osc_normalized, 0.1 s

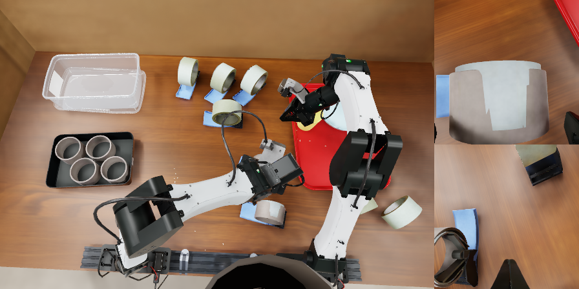R 415 -169 156, -5 62 -78, 88 -34 -32, 0. L 263 -112 106, 49 -18 -85, -34 -94 0, 92. Camera 0 13 908, 39 2 -92, 5 -100 0

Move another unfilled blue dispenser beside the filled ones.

[0.000, 0.000, 0.000, 0.000, 0.000, 0.000, 1.00, 0.012, -0.005, -0.045, 0.000, 0.000, 0.000, -1.00]
